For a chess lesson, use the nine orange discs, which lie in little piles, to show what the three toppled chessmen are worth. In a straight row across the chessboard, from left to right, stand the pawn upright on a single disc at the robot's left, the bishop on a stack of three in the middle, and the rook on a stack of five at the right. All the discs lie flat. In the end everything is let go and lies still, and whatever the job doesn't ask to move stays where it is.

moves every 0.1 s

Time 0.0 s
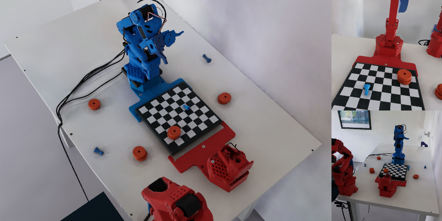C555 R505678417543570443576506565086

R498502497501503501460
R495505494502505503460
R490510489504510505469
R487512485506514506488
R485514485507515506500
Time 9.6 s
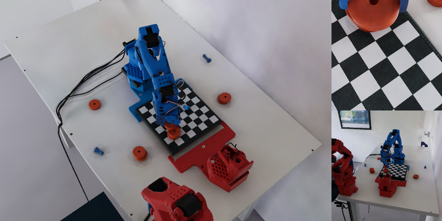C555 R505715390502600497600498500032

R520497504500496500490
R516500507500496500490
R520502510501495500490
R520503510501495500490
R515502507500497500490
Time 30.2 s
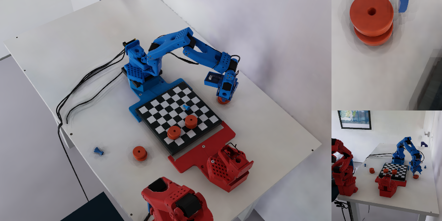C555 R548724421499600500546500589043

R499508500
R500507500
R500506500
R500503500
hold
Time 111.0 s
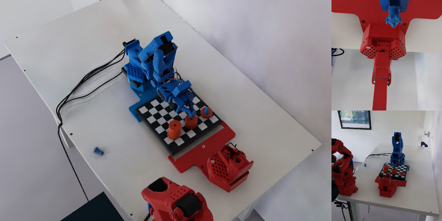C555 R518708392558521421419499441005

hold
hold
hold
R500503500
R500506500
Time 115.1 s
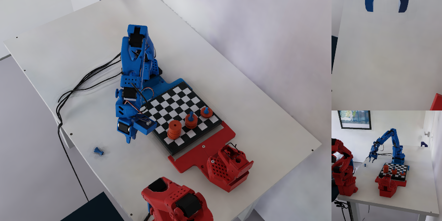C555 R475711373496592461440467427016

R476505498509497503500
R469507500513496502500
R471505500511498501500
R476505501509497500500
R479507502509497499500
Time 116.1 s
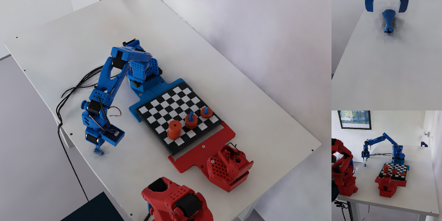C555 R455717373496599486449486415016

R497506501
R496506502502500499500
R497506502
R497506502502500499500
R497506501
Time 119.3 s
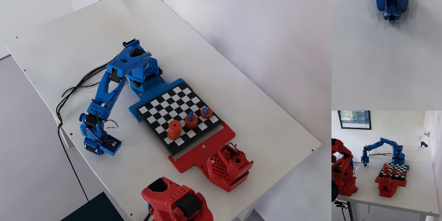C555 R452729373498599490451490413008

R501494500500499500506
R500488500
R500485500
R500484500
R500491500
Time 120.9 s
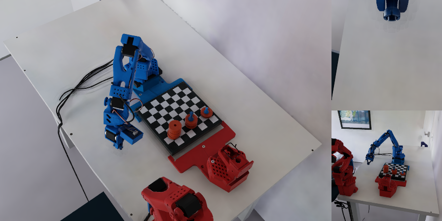C555 R468718372492591459436464432008

R526490500484506495500
R525491501484505494500
R524491502484505492500
R524490503485505491500
R523490504485504490500
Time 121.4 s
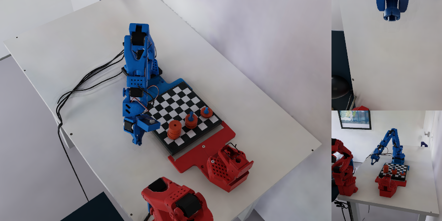C555 R481713373498576435424456451008

R522491505486503489500
R521490505487502488500
R521490505487502487500
R520491506487501486500
R519491507488500486500
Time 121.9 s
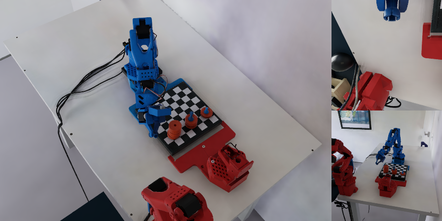C555 R491708376510558419413465464008

R519491508489499485500
R519490508490499485500
R517491508491498484500
R516492508491498484500
R510496506495498491500
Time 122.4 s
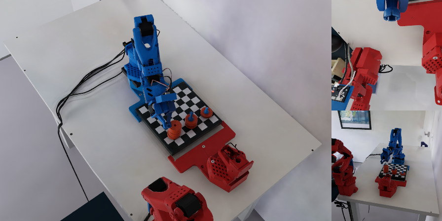C555 R500703380524538411407483467008

R508497505495498491500
R511496506493498488500
R510499506496497491500
R507500505496498492500
R507500505494498491500
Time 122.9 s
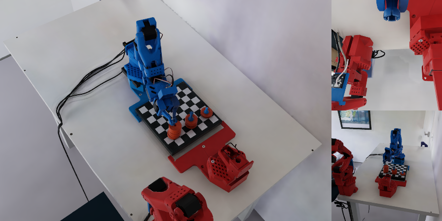C555 R504702382533523408406495466008

R506502505495498491500
R504502504497498494500
R503503502497499496500
R502505501496499496500
R502505501497499497500
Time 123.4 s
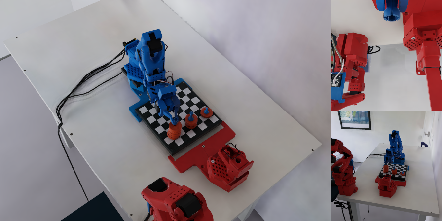C555 R505704384536515408407501464008

R502501500
R502499499
R502498499
hold
hold
R501502500
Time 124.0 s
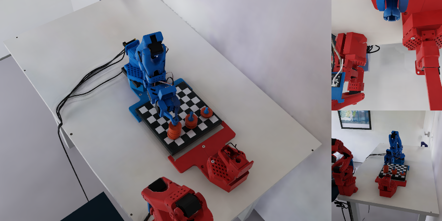C555 R505705384536514408407501464008

R501506500
R501504500
R501503499
R501504499
R501503500
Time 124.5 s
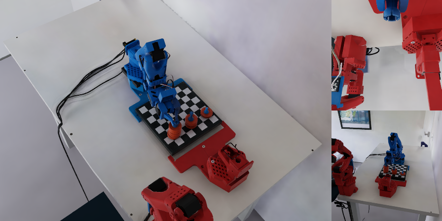C555 R506707384536514408407501464008

hold
hold
hold
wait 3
R501500500500500500515
R501500500500500500515
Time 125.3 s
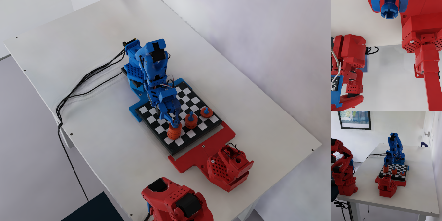C555 R506707384537514408407502463015

R501501501501499499511
R502500501
R499499507503499501500
R496499514506499502500
R494493517510500504500
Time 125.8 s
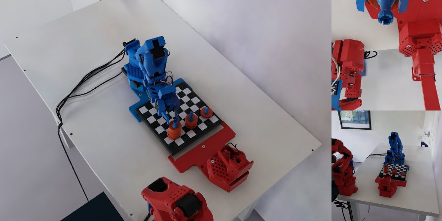C555 R505706387537519409407503462022

R493487517514500505500
R495485511514500506500
R496489506509500504500
R496487505508501504500
R497491505507500503500
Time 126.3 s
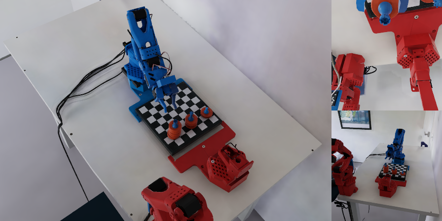C555 R503700392535540415407502463022

R498490503504500502500
R498493503508500503500
R499493501503500501500
R499497500
hold
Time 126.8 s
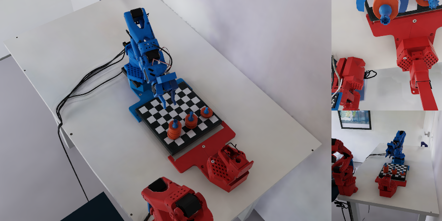C555 R503697393534547418407502463022

hold
hold
hold
hold
hold
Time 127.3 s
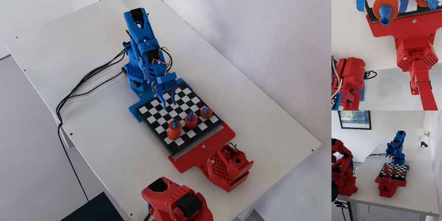C555 R503697393534547418407502463022

hold
hold
hold
hold
hold
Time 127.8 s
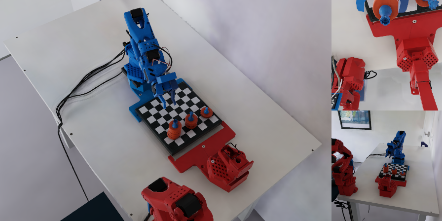C555 R503697393534547418407502463022

hold
hold
hold
hold
hold
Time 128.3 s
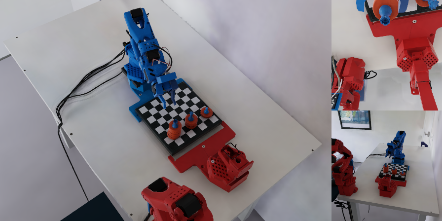C555 R503697393534547418407502463022

done
